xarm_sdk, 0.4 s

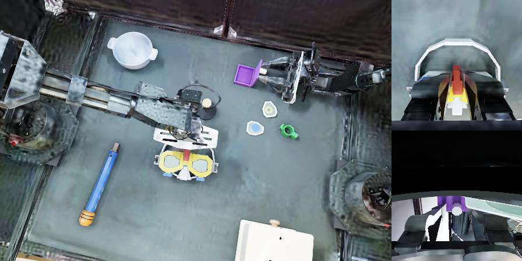R 300 -135 59, 7 99 -9, -100 7 1, 33. L 32 38 49, 0 -3 -100, 8 -100 3, 9. Camera -101 -10 727, 26 5 -96, 21 -98 1
right.set_servo_cartesian([300.4, -134.6, 59.0, 175.6, 84.9, -98.5])
right.set_gripper_position(460)
left.set_servo_cartesian([32.0, 37.9, 49.2, 178.3, 0.2, 4.7])
left.set_gripper_position(125)

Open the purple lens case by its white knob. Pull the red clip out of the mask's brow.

right.set_servo_cartesian([278.4, -172.9, 62.9, 153.7, 74.8, -115.6])
right.set_gripper_position(491)
left.set_servo_cartesian([32.3, 41.7, 39.0, 179.8, 0.1, 4.2])
left.set_gripper_position(0)
